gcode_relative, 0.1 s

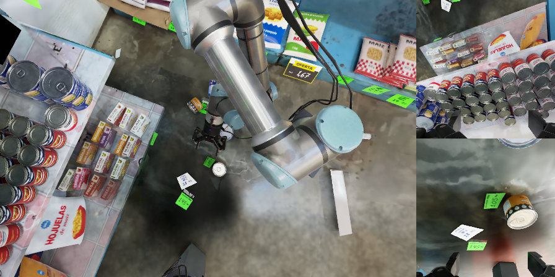R 255 -108 153, -29 63 -72, -93 -35 7, 88. L 373 367 918, 47 1 -88, -1 100 0, 88. Camera 153 -4 1340, 11 -13 -99, -77 -64 0

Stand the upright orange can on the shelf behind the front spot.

T1 G91 G1 X-16.7 Y2.5 Z-15.0 A-0.4 B-1.0 C2.5 S87.6
